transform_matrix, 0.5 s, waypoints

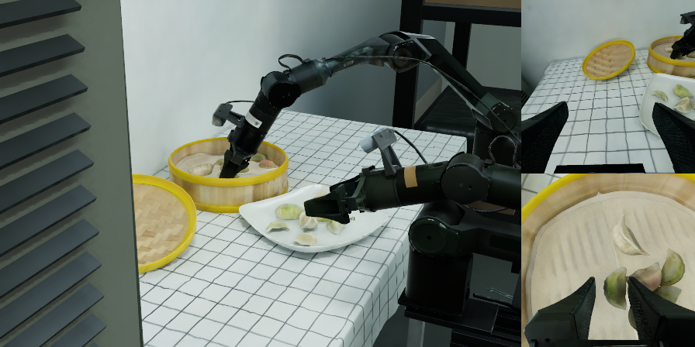R 495 21 45, 47 13 -87, 27 -96 0, 38. L 174 297 160, 94 2 -33, -3 -99 -16, 99. Camera -156 1245 619, 39 -84 -38, -91 -42 0
right matrix: 0.837 0.273 0.475 0.495 0.238 -0.962 0.134 0.021 0.494 0.001 -0.870 0.045; gripper: 0.038
left matrix: 0.333 -0.034 0.942 0.174 -0.161 -0.987 0.022 0.297 0.929 -0.159 -0.334 0.160; gripper: 0.099

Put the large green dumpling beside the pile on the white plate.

right matrix: 0.844 0.270 0.464 0.496 0.237 -0.963 0.129 0.019 0.481 0.001 -0.876 0.035; gripper: 0.025
left matrix: 0.333 -0.033 0.942 0.174 -0.161 -0.987 0.022 0.297 0.929 -0.159 -0.334 0.161
